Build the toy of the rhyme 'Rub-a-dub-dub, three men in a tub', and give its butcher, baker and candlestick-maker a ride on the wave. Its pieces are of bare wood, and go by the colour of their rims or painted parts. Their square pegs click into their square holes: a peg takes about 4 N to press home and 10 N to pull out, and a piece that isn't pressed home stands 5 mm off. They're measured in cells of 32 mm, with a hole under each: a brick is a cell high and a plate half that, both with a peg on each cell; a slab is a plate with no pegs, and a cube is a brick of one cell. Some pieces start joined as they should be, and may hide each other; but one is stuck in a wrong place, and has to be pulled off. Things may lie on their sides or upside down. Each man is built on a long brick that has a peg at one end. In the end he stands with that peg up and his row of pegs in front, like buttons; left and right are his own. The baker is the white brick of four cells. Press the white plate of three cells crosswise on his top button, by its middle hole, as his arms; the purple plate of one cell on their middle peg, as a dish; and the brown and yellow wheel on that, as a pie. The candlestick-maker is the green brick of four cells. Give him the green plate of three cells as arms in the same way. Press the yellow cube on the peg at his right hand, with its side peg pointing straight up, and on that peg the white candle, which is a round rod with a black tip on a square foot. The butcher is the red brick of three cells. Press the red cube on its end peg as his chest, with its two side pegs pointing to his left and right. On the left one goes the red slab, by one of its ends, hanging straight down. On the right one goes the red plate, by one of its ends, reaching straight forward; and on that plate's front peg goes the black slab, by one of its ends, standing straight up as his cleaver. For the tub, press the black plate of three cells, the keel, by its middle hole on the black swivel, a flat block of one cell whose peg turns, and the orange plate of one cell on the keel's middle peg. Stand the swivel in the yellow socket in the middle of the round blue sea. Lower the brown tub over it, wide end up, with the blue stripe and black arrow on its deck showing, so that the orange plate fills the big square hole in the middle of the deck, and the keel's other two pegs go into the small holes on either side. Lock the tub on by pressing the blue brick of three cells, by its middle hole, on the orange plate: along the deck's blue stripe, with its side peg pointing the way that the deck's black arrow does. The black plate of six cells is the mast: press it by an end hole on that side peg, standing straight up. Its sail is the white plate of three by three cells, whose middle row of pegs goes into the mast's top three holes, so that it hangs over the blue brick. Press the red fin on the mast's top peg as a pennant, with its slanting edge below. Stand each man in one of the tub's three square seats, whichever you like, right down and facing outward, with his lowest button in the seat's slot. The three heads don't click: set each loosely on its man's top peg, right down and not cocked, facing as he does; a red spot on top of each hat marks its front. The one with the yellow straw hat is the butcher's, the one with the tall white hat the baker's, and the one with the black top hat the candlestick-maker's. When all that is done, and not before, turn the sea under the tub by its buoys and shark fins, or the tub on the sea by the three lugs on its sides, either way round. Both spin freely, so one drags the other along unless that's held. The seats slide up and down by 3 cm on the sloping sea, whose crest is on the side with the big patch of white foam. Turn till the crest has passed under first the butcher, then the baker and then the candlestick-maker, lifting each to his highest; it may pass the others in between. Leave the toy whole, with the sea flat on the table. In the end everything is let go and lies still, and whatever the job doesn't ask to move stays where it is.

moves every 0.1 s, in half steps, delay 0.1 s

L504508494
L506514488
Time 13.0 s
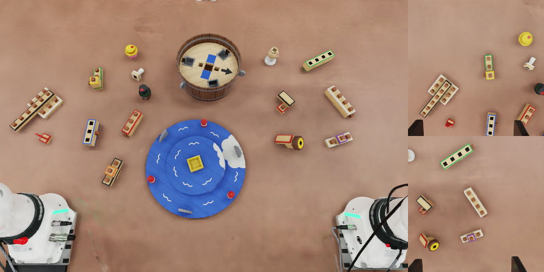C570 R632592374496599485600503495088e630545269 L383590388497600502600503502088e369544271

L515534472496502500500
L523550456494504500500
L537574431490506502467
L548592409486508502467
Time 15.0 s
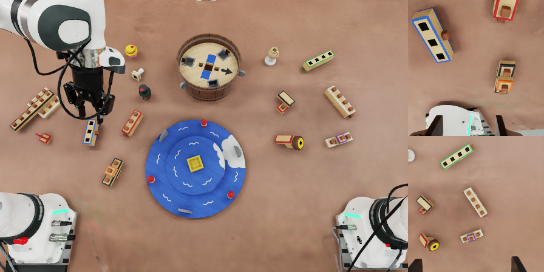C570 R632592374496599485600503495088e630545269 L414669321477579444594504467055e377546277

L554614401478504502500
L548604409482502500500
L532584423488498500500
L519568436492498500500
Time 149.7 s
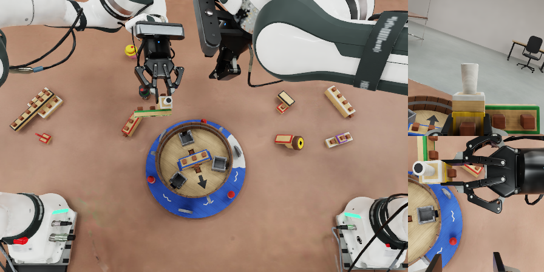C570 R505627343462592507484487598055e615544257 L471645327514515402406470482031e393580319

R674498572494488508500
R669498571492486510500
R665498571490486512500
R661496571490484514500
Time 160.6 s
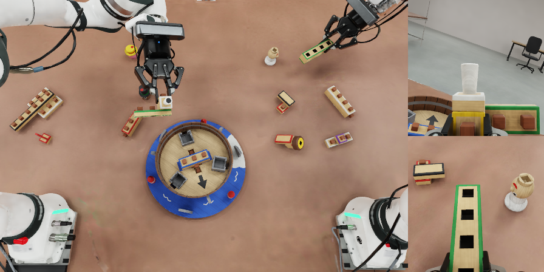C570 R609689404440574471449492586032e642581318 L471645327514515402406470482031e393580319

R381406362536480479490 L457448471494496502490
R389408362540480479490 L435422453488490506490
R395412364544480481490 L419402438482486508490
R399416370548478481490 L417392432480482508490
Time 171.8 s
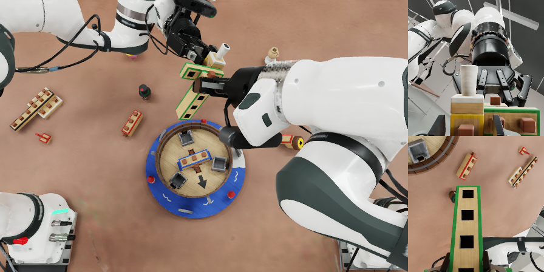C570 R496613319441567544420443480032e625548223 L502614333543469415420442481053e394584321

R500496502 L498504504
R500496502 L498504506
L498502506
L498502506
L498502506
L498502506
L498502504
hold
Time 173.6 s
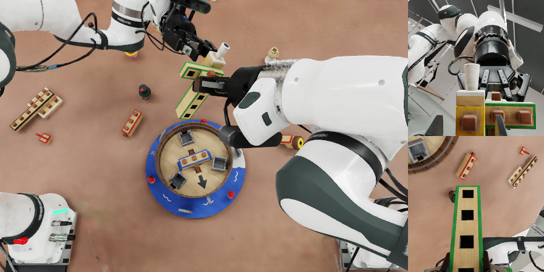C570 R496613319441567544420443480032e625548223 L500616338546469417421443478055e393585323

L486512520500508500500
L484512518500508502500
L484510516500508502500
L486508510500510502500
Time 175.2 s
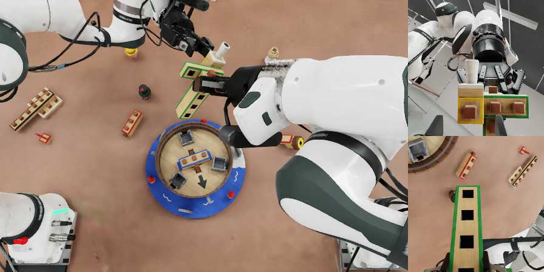C570 R496613320441567544420443480032e624548223 L498617342543469415420443481055e393591326

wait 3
R498510498502500498490 L494504508
R494518498504500496490 L486508516
R484542496508500486490 L462516521508498506500
R476562494514498480490 L437524527516498510500
R466584495521498466490 L401532526530496521500
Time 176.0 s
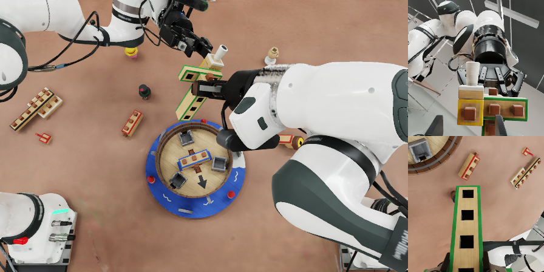C570 R495616319443568545419446478032e621549222 L496619343543471414421441481055e392590326

R458598493525498457490 L372534521545494529500
R452608493531498449490 L354532513561490537500
R454612495535500443490 L344528499571488541500
R462604501535502445490 L350528491577486544500
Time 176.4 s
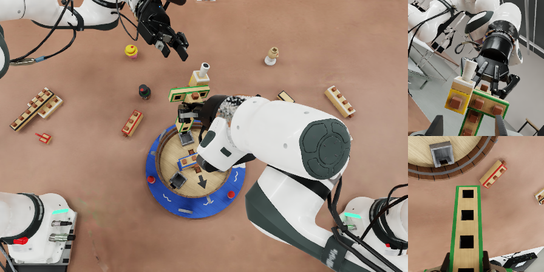C570 R488632316455573551411468467032e608552220 L479627349545496411431435468055e386583323

R468594505537504449490e389582442 L358530483579486546500
R476578508531506463490e411574450 L364534479579486544500
R482562510526506477490 L367536477577488544500
R488542512518506490490 L365540477577488542500
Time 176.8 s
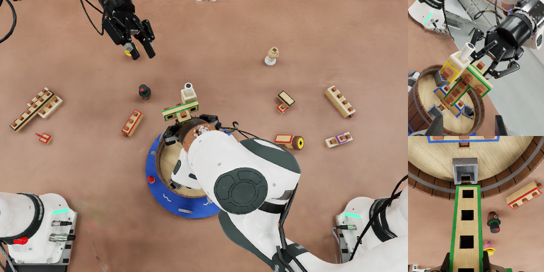C570 R484650315472575560407495463032e593561215 L458631351544541420450437440055e379563307

R490528512514506496490 L363542477577490542500
R490518510510504500490 L359544477577490542500
R486514506508502504490 L357542475577492544500
R484510506508502506490 L349544475577492544500
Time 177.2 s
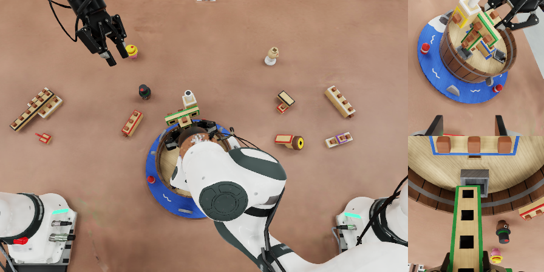C570 R485659316477575563407502464032e588566212 L440637353532577445467454418055e375549285

R482508504508502508490 L343544473577490544500
R484498504508502508490 L335544473571490543500
R486490504508502506490 L331546471567490541500
R486484504508502506490 L343548467551484533500
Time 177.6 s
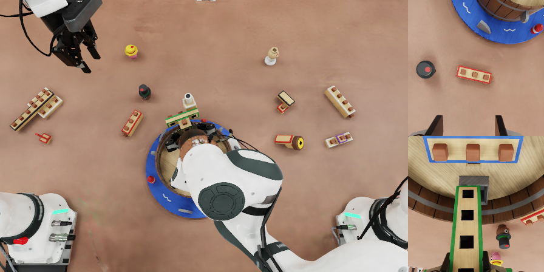C570 R484662316477575563407502464032e586567213 L418643354512597478477481405055e370543261

R486482504506502508490 L357548465537478525500
R486482502506502508490 L375554459514458518500
R486482502506502508490 L389558458498440512500
R488484502506502506490 L403558460488424510500
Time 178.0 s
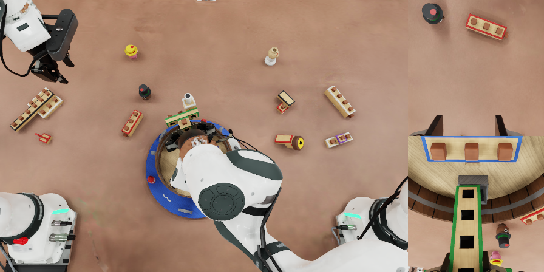C570 R484662316477574563407501464032e585568213 L399649351500600494491494401055e368544245

R492486502506502502490 L413556464484418508500
R494488502 L421552466482416508500
R498490502 L429552465478414508500
R500494502 L437552465476414506500
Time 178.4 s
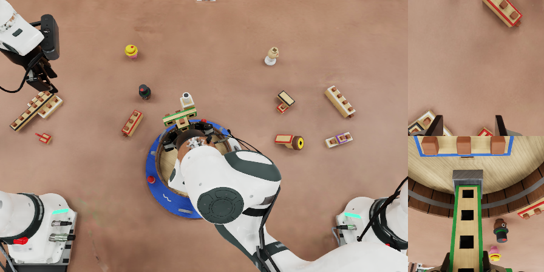C570 R482661316476572565406500465032e585569212 L386656347500599487532488406055e369544245

R504496500 L441552467474412507500
R504500498 L445550467474412505500
R504500496 L449548469472412503500
R504502494 L453544469474412501500
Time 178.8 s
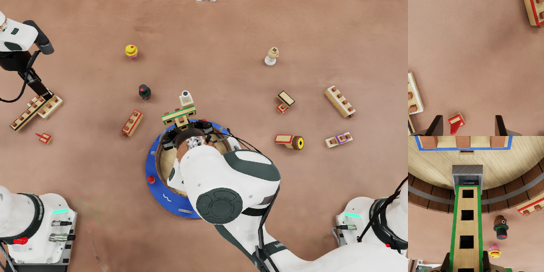C570 R482660317476571566406501465032e585569211 L376663343502597478569483430055e370543251

R504502494 L457542471474410499500
R504502496 L461538475474408499500
L463538475474408499500
L466536477476408498500
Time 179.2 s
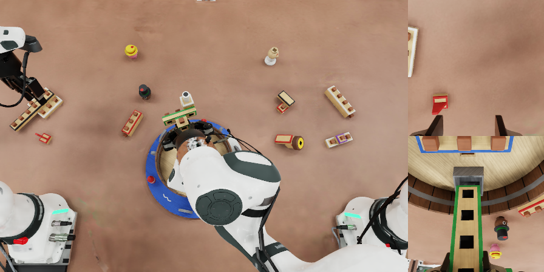C570 R482660316476572566406501465032e585569211 L367669340509595470593481468055e369543257

L466538479476408498500
L464538479476408496500
L464540477476408496500
L462542477476408498500
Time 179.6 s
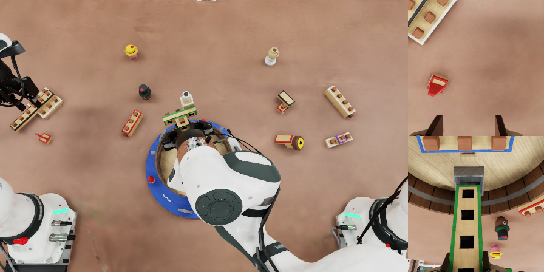C570 R483660316476572566406501465032e585569211 L360675337521592467598483514055e366543263

L460544479478408498500
L458548479478408500500
L456554479480408500500
L456558477482414500500
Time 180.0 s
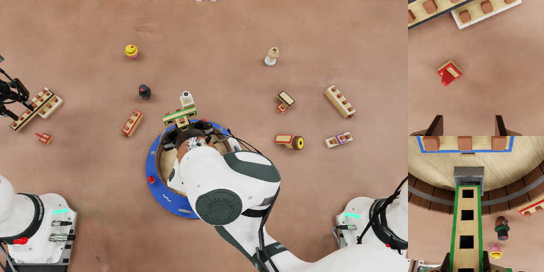C570 R483660316476572566406501465032e585569211 L352680334533589468582490556055e362544268

L457560475484418500500
L463560475486430500500
L470558477488440500500
L490558478492456498500
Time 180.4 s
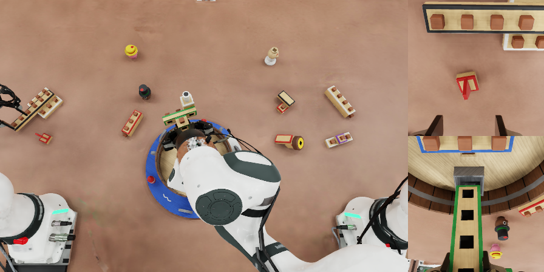C570 R483660316476572566406501465032e585569211 L343688331541587474557498582055e357545273

L506558480496466498500
L518552484498478496500
L524544486500484498500
L520528490502488498500
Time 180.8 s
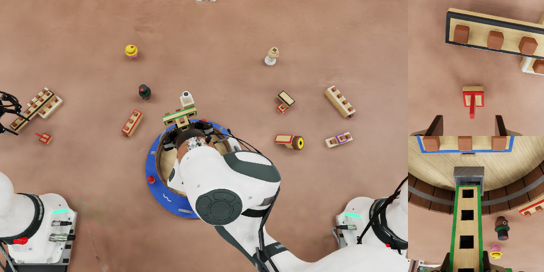C570 R483660317477572566406501465032e585569211 L341695328544587477545501589055e354547277

L518516494502490498500
L518508496502492498500
L516506496502492498500
L516506496502492498500
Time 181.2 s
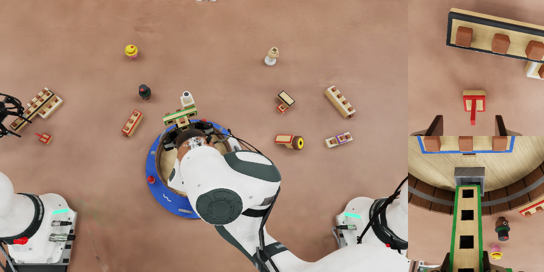C570 R483660317477572566406501465032e585569211 L342697328544587477544502590055e353547278

L516506496502492498500
L514504496502494498500
L510502496
L506500498
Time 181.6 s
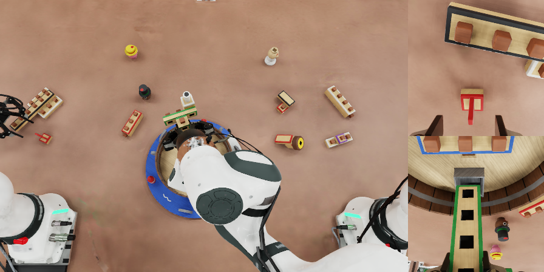C570 R483660316476572565406501465032e585569211 L343698328546586478541501591055e353547278

hold
L500496500
L498496500
L498496500
L498496500
L498496500
L500496500
L500496500
L500496500
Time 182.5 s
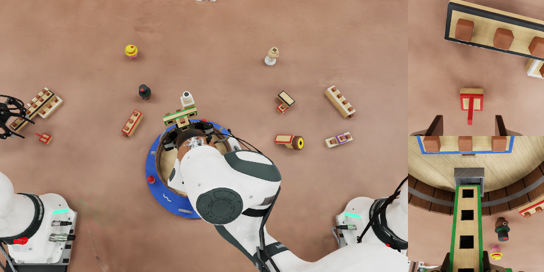C570 R483660316476572565406501465032e585569211 L344698327546586479541501591055e353547278

L500496500
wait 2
L502500496
L502500496
hold
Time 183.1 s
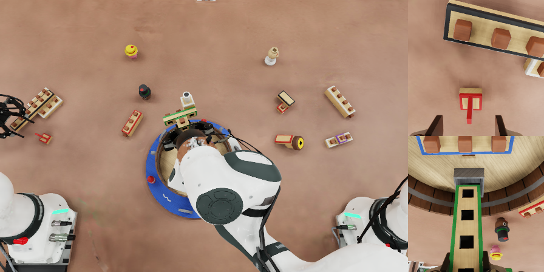C570 R483660316476572565406501465032e585569211 L344698328546586479541500591055e354547278

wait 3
R498504500502500502490
R498508502
R498510502
R500510504
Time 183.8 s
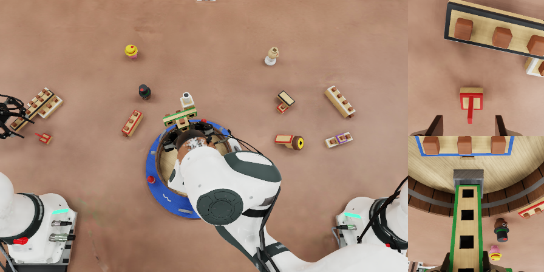C570 R483661316476572565406501465032e585569211 L344698327546586479541500591055e354547278

R498508506
R498504508
R496502508
R496502510
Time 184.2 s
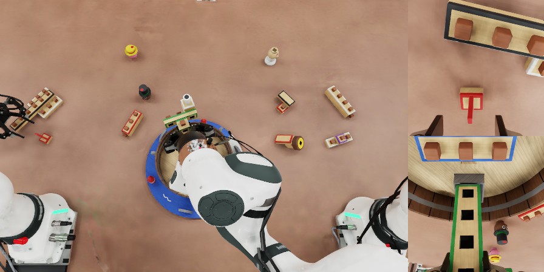C570 R483662315476572565407501464032e585569211 L344698327546586479541500591055e354547278

R496502510
R496504510
R496504510
R498504508
R498502506
R498502504
